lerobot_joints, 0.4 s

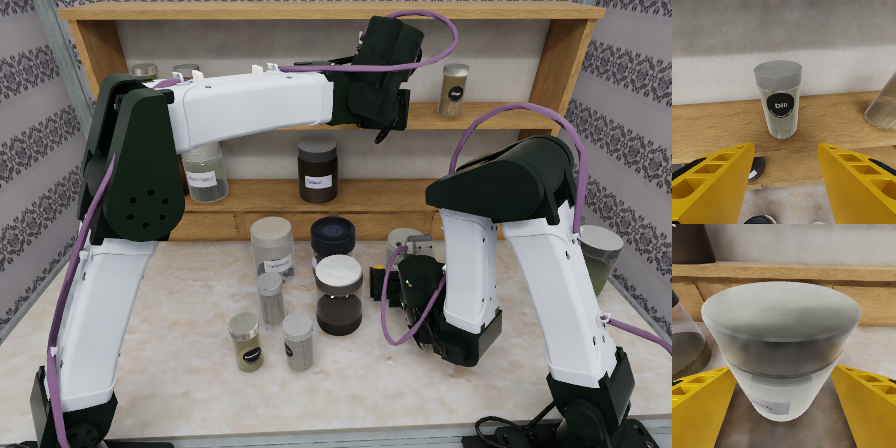R joints 42 122 20 84 42 11, 336 -148 30, 97 -2 -23, -1 -100 2, 93. L joints -50 118 116 -22 -44 -16, 440 -78 317, 95 -9 -31, -11 -99 -4, 61. Camera -229 12 530, 82 -3 -57, -4 -100 0
{"right_j1.pos": 41.8, "right_j2.pos": 122.0, "right_j3.pos": 20.1, "right_j4.pos": 83.9, "right_j5.pos": 42.2, "right_j6.pos": 11.2, "right_grip.pos": 100, "left_j1.pos": -49.7, "left_j2.pos": 118.4, "left_j3.pos": 115.9, "left_j4.pos": -21.7, "left_j5.pos": -43.9, "left_j6.pos": -15.8, "left_grip.pos": 66}

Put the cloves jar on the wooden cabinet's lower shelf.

{"right_j1.pos": 40.7, "right_j2.pos": 122.2, "right_j3.pos": 21.2, "right_j4.pos": 85.3, "right_j5.pos": 40.1, "right_j6.pos": 9.4, "right_grip.pos": 100, "left_j1.pos": -49.9, "left_j2.pos": 117.1, "left_j3.pos": 116.1, "left_j4.pos": -22.3, "left_j5.pos": -44.7, "left_j6.pos": -16.3, "left_grip.pos": 66}
